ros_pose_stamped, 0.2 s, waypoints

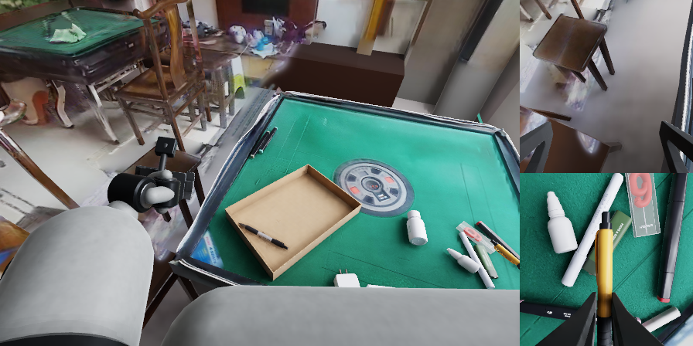R 303 -491 76, 33 14 -93, 39 -92 0, 12. L 519 311 104, 74 14 -66, 1 -98 -20, 89. Base. Camera 59 57 605, 70 2 -72, 2 -100 -1
right_pose: {position: {x: 0.3034, y: -0.4912, z: 0.0761}, orientation: {x: -0.963, y: -0.198, z: -0.178, w: 0.035}}
right_gripper: {position: 0.0120}
left_pose: {position: {x: 0.5188, y: 0.3112, z: 0.1041}, orientation: {x: -0.909, y: 0.035, z: -0.404, w: 0.093}}
left_gripper: {position: 0.0893}
base: {forward: 0.0000, left: 0.0000, turn_left: 0.000}

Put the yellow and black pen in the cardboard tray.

right_pose: {position: {x: 0.3026, y: -0.4686, z: 0.0761}, orientation: {x: -0.963, y: -0.197, z: -0.179, w: 0.034}}
right_gripper: {position: 0.0000}
left_pose: {position: {x: 0.5187, y: 0.3111, z: 0.1043}, orientation: {x: -0.908, y: 0.037, z: -0.408, w: 0.090}}
base: {forward: -0.0003, left: -0.0002, turn_left: -0.001}
